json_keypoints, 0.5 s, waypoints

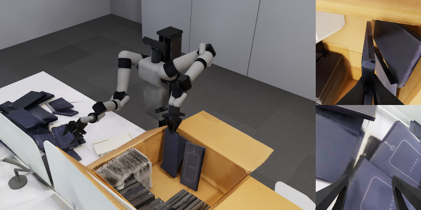R 685 -46 84, 70 -26 -66, 15 -85 50, 59. L 393 461 246, 27 18 -95, -96 1 -28, 10. Base. Camera 1352 1274 1263, -60 -57 -56, -69 72 0
{"right": {"points": [601.2, -14.6, 163.2, 679.2, -12.6, 63.9, 691.3, -79.6, 103.2]}, "left": {"points": [360.8, 439.1, 359.9, 379.1, 460.7, 242.4, 407.8, 460.4, 250.6]}, "base": [0.0, 0.0, 0.000]}

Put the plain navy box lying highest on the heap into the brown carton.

{"right": {"points": [601.0, -14.7, 163.1, 679.0, -11.8, 63.5, 691.4, -80.4, 103.7]}, "left": {"points": [363.3, 436.7, 343.8, 383.6, 458.7, 226.9, 409.2, 458.4, 234.3]}, "base": [0.0, 0.0, -0.001]}
